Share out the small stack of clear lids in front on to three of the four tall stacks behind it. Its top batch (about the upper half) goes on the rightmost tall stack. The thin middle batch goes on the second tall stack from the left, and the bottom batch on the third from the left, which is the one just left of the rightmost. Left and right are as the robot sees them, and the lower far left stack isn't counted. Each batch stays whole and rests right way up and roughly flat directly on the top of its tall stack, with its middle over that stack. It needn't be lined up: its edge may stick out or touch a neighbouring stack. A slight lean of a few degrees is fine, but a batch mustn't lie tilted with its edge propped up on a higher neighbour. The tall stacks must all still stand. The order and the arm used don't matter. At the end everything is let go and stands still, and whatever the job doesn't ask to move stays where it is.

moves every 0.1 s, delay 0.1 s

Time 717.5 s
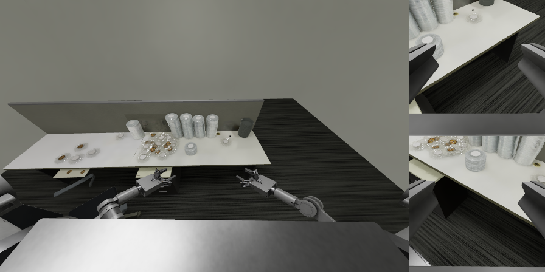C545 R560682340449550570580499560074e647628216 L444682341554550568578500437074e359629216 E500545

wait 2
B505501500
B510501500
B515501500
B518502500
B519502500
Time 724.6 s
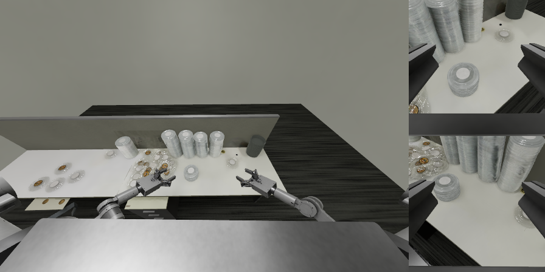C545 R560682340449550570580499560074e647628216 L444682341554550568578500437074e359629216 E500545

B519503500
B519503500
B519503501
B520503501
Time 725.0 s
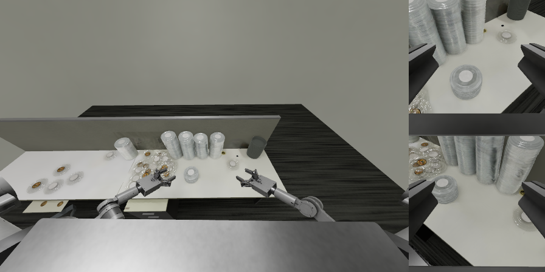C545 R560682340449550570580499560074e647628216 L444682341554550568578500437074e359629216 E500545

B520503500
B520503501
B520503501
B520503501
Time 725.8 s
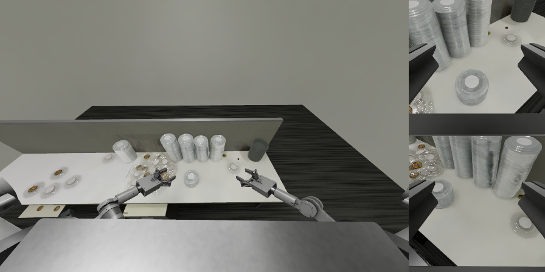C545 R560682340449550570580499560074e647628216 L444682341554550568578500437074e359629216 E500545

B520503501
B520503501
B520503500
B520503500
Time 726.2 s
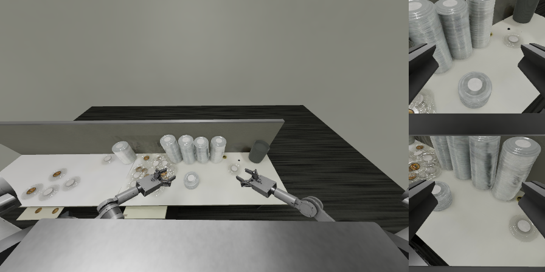C545 R560682340449550570580499560074e647628216 L444682341554550568578500437074e359629216 E500545

B520503501
B519503501
B519503501
B519503501
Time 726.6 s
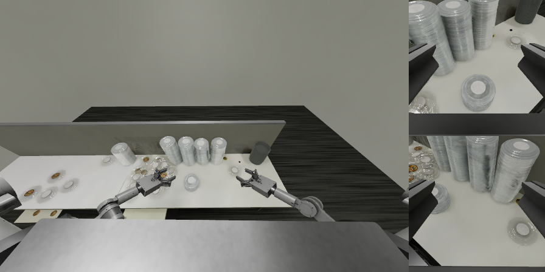C545 R560682340449550570580499560074e647628216 L444682341554550568578500437074e359629216 E500545

B520503500
B520503500
B520503501
B520503501
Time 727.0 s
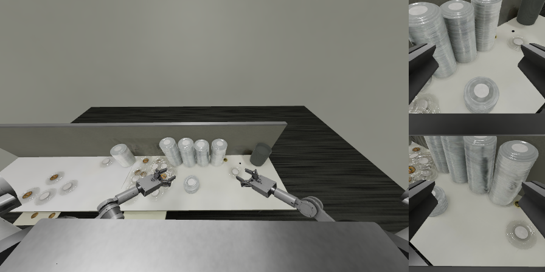C545 R560682340449550570580499560074e647628216 L444682341554550568578500437074e359629216 E500545

B520503501
B520503501
B520503500
B519503500
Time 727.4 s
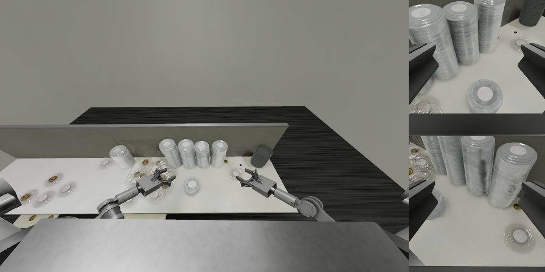C545 R560682340449550570580499560074e647628216 L444682341554550568578500437074e359629216 E500545

B519503500
B519503501
B519502501
B520502501
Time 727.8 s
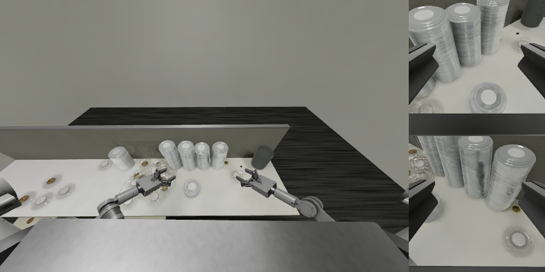C545 R560682340449550570580499560074e647628216 L444682341554550568578500437074e359629216 E500545

B520503501
B520503501
B520503500
B520503500
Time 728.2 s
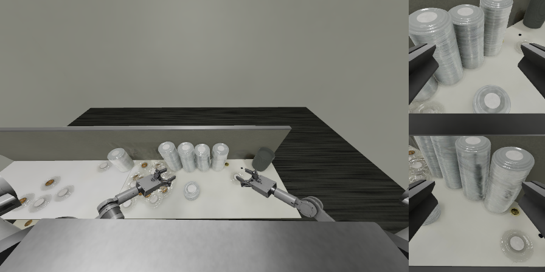C545 R560682340449550570580499560074e647628216 L444682341554550568578500437074e359629216 E500545

B520503501
B520503501
B519503501
B519503501
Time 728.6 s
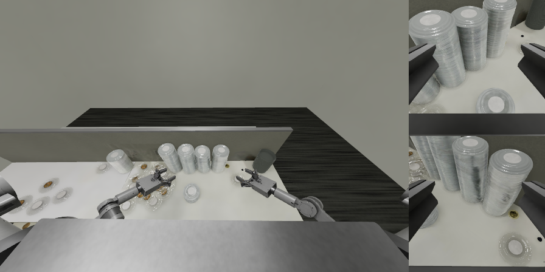C545 R560682340449550570580499560074e647628216 L444682341554550568578500437074e359629216 E500545

B519503500
B520503500
B520503501
B520503501
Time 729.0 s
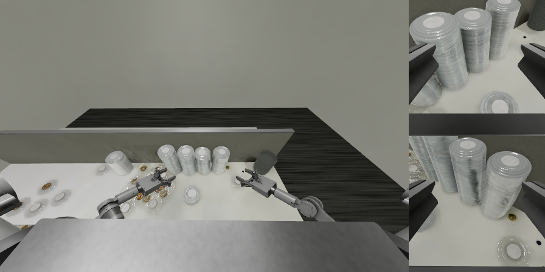C545 R560682340449550570580499560074e647628216 L444682341554550568578500437074e359629216 E500545

B520503501
B520503500
B520503500
B520503501
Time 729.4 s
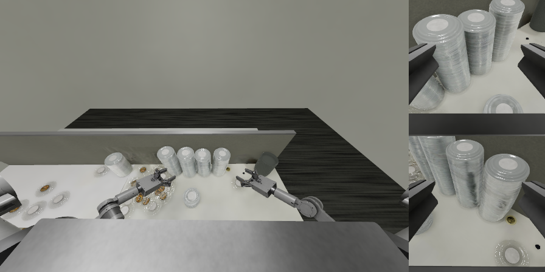C545 R560682340449550570580499560074e647628216 L444682341554550568578500437074e359629216 E500545

B519503501
B519503501
B519503501
B519503500
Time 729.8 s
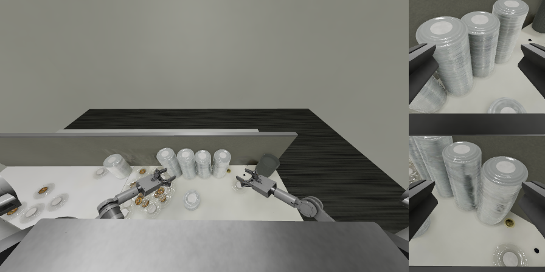C545 R560682340449550570580499560074e647628216 L444682341554550568578500437074e359629216 E500545

B520503500
B520503501
B520503501
B520503501
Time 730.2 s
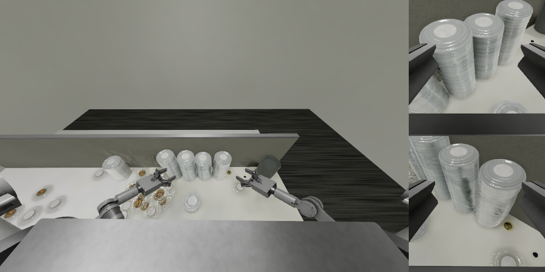C545 R560682340449550570580499560074e647628216 L444682341554550568578500437074e359629216 E500545

B520503501
B520503501
B520503501
B519503500
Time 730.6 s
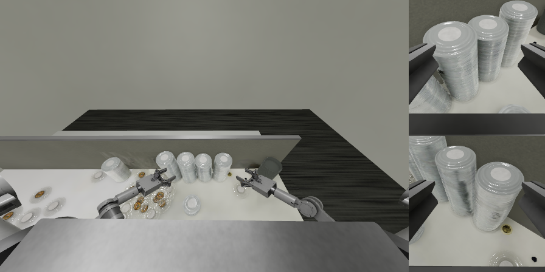C545 R560682340449550570580499560074e647628216 L444682341554550568578500437074e359629216 E500545

B519503500
B519503500
B520503501
B520503501
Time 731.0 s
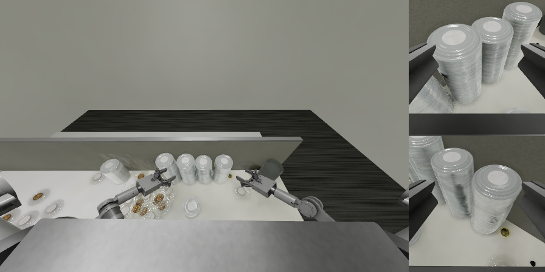C545 R560682340449550570580499560074e647628216 L444682341554550568578500437074e359629216 E500545

B515502500
B510502500
B505502500
hold
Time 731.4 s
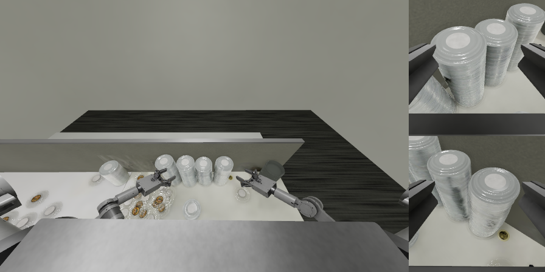C545 R560682340449550570580499560074e647628216 L444682341554550568578500437074e359629216 E500545

hold
hold
R500507500e501506500 L500507500e499507500
R501514500e501514501 L500514500e500514500
R501518500e501517500 L500518500e500518500
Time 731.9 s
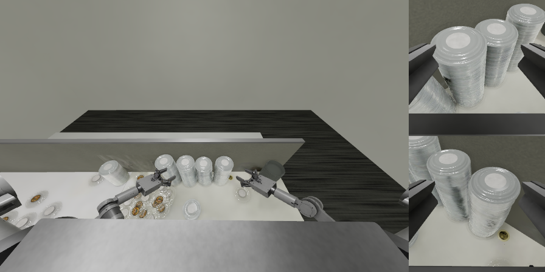C545 R560682340449550570580499560074e647628216 L444682341554550568578500438074e359629216 E500545

R500518500e500518500 L500518500e500517500
R500517500e500518500 L500517500e500517500
R500517500e500518500 L500517500e500518500
R500518500e500518500 L500518500e500517500
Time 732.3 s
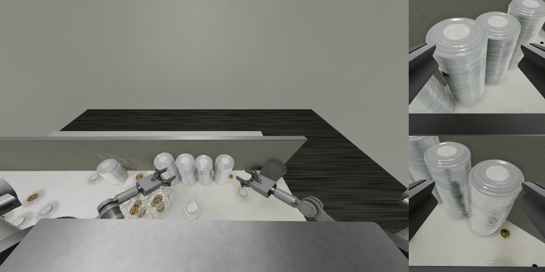C545 R560682339449550570580499560074e647628216 L444682341554550568578500437074e359629216 E500545

R500518500e500517500 L500518500e500517500
R500518500e500518500 L500518500e500517500
R500517500e500518500 L500518500e500518500
R500517500e500518500 L500518500e500518500
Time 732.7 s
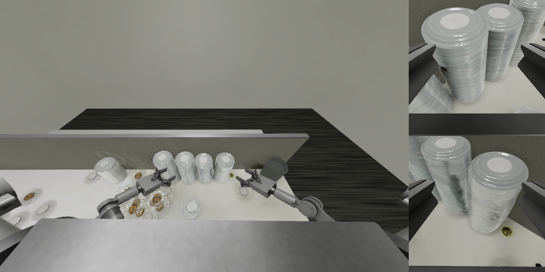C545 R560682339448550570580499560074e647628216 L444682341554550568578500437074e359629216 E500545

R500518500e500518500 L500517500e500517500
R500518500e500517500 L500517500e500517500
R500518500e500518500 L500518500e500518500
R500518500e500518500 L500518500e500518500
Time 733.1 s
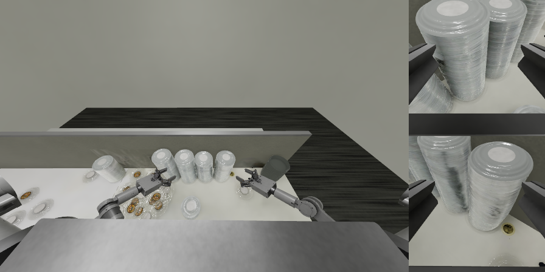C545 R560682339449550570580499560074e647628216 L444682341554550568578500438074e359629216 E500545

R500518500e500518500 L501517500e500518500
R500517500e500517500 L500518500e500517500
R500517500e500517500 L500518500e500517500
R500517500e500518500 L500517500e500518500
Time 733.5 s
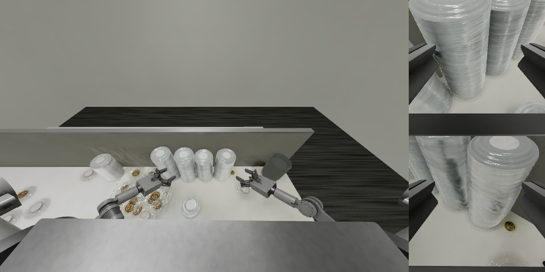C545 R560682339448550570580499560074e647628216 L444682341554550568578500437074e359629216 E500545

R500518500e500518499 L500518500e500518500
R501512500e500512500 L500512500e500511500
R500505500e500505500 L500505500e500505500
R500503500e500504500 L500503500e500503500
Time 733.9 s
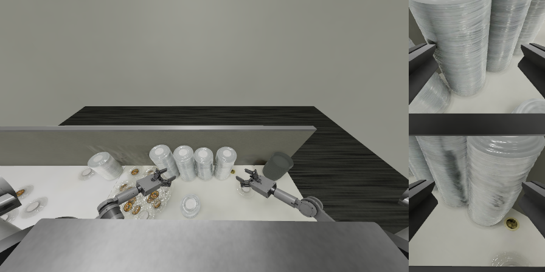C545 R559682339448550570580499560074e647628216 L444683341554550567578500437074e359629216 E500545

R500503500e500505500 L500503500e499504500
R500503500e501505500 L500503500e499505500
R501505500e500504500 L501503500e500504500
R500503500e500504500 L501502500e500504500
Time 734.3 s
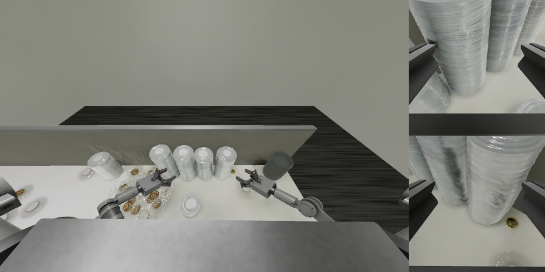C545 R559683339448550570580499560074e647628216 L444682341554550568578500437074e359629216 E500545

R500503500e500504500 L500503500e500504499
R500503500e500505500 L500503500e500505499
R500503500e501506500 L500503500e499506500
R500504500e500505500 L500504500e499505500
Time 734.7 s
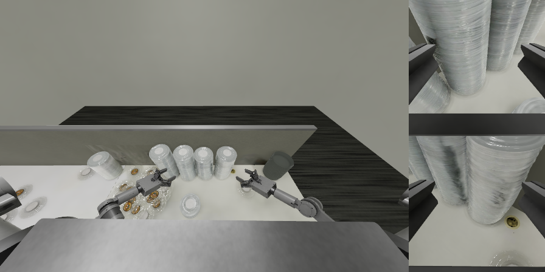C545 R560683339448550570580499560074e647628216 L444683341554550568578500437074e359629216 E500545

R500502500e500504500 L500503500e500504500
R500503500e501505500 L500503500e500505499
R500503500e501506500 L500503499e499505499
R500504500e500504499 L500504499e499504500
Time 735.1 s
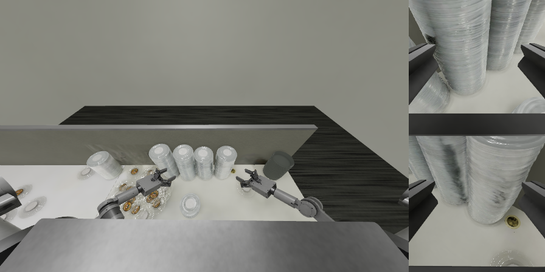C545 R560683339449550570580500560074e647628216 L444682341554550568578500437074e359629216 E500545

Re500502500 L500502500e500503500
Re501502500 Le500503500
Re500502499 Le500502500
Re500502499 Le500502500
Re501502500 Le500502500
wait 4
R495504497500498500500 L501504498500502501500
R490507495500496499500 L502507495500504502500
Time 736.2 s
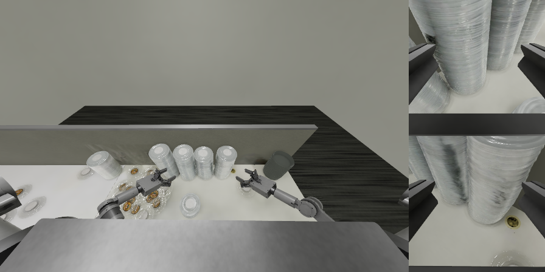C545 R559683339448550569580500560074e647628216 L444683341555550567578500437074e357629217 E500545

R480514490499492497500 L503514490499508502500
R470519485498489497500 L505520486499512503500
R462524482498486497500 L505524482499514504500
R457527480498483496500 L506528479498516505500
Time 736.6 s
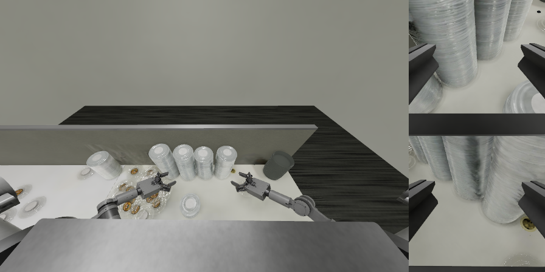C545 R548690333441553561571498570074e649630223 L446690335561554558568501427074e347626225 E500545

R456527480498483495500 L506529479498517505500
R456528480498483495500 L506528480498517505500
R455527480498483496500 L506528480498517505500
R456527480498483496500 L506528480498517505500
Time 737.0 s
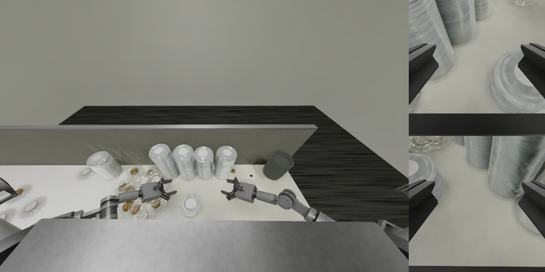C545 R530702324432560542550496587074e646636240 L449703324570560539547503412074e334622246 E500545

R455527479498483496500 L506528481498517505500
R455527479498484496500 L506528481499517504500
R455527479498484496500 L506528481499516504500
R455526479498483496500 L507527482498516505500
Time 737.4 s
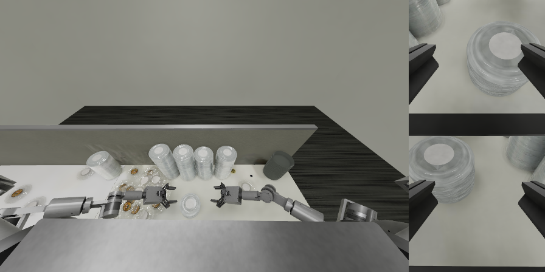C545 R510715315428566522526497596074e636640257 L452715314573566518522502403074e330617270 E500545

R460523482498485496500 L506523484499515504500
R464520485498487497500 L505520488499513503500
R475513490499491498500 L504514492499509502500
R485507494499495499500 L503508497500505502500
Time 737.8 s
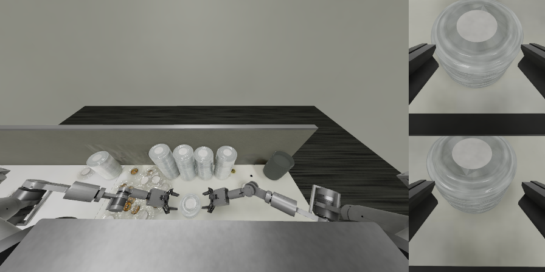C545 R494725308429570504505499600074e622642270 L455725307571570501501501400074e336614291 E500545

R493505497 L501504498
R498501500
hold
hold
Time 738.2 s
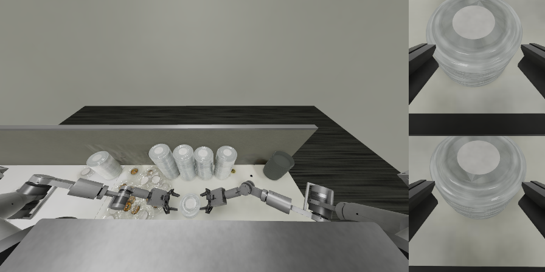C545 R491726307429571501502500600074e618642273 L455726306570571499498501400074e338613295 E500545

hold
R500504500 L500504501
R499507499500501499500 L500507502
R499512499501502497500 L500512502501499500500
R499516499501502497500 L500516502501498501500
R499518499501502496500 L500518501501498501500
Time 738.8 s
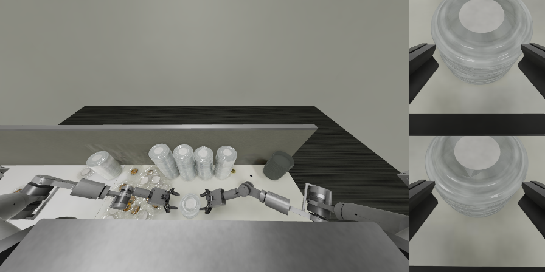C545 R491729307431572503503499600074e616642272 L454729309570571501499502400074e339614295 E500545

R499519498501502494500 L500519499502498502500
R500517498502503493500 L500518498502497502500
R500515498503503493500 L500516496502496502500
R499514497502503493500 L500515497502496502500
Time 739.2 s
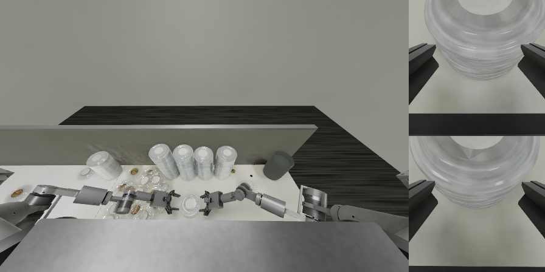C545 R491737306438578508507496600074e610643270 L454738309568573506504505400074e342621286 E500545

R499514497502503493500 L501515496501497502500
R498511498502502494500 L502512497501498502500
R497508499501502496500 L504508498501498502500
R495504500 L505505498
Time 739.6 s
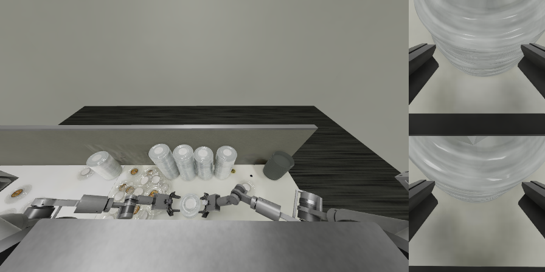C545 R491743306446584512511493599074e603644266 L455743308565575511508508401074e344626277 E500545

R494502500500500499500 L506502499
R494499500 L505499501
R495496500 L505497501
R497493500 L504492500
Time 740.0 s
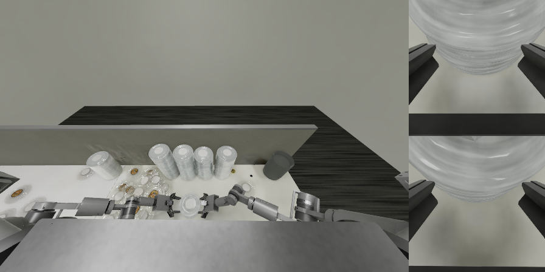C545 R490744305449585512512493599074e600644265 L455745307563577511508508401074e346628275 E500545

R498489500 L502488500
R498487500 L501487500
R499486500 L502486500
R499490500 L502490500
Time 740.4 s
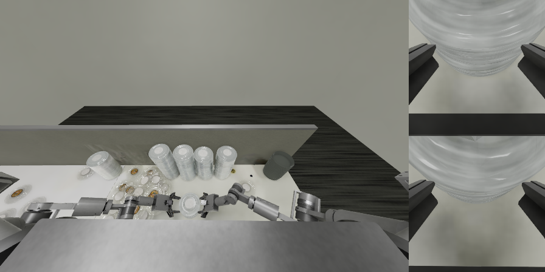C545 R490740305449585512511493599074e601644265 L455740306563577511507508401074e344627274 E500545

R499494500 L501494500
R499497500 L502496501
R498499500e501500505 L502498501
R498499500e501500505
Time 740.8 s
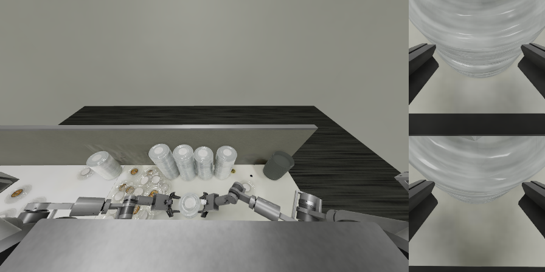C545 R490738305449585512512493599074e602644265 L455738306563577511508508401074e342626274 E500545

hold
hold
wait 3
R500495501 L503495501
R502491502 L505491502
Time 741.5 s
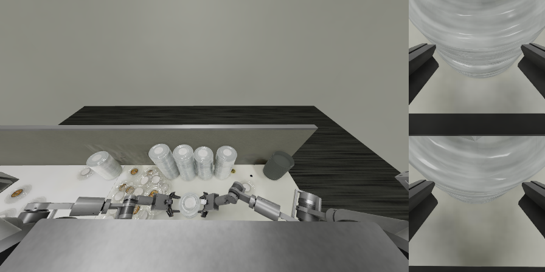C545 R490737305449585512512493599074e603644266 L455738306563577511508508401074e342626274 E500545

R508480505 L511480505
R514471508 L516471508
R522463513 L524462513
R528457515 L531456516
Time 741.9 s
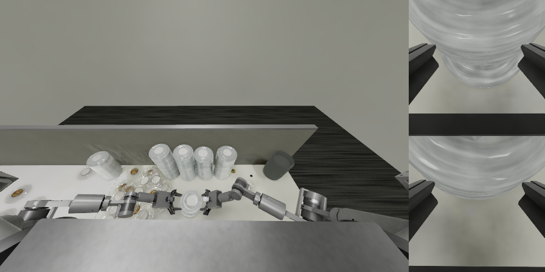C545 R495727308449585512511493599074e609643268 L461728309563577511508508401074e342625277 E500545

R533456519 L536454520
R537456522 L540453522
R538457524 L542454525
R539458525 L543456526
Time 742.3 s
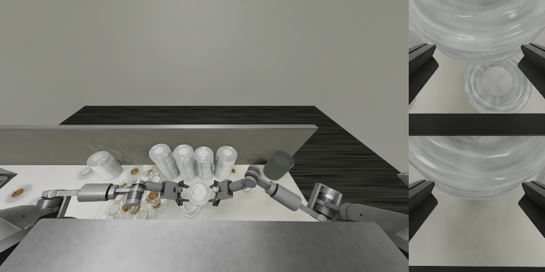C545 R510708316449585512512493599074e622641273 L476709317562577511508508401074e349625287 E500545

R539461527 L543458528
R538463528 L542460529
R537465530e524487517 L542462531
R537467532e523486517 L542464532
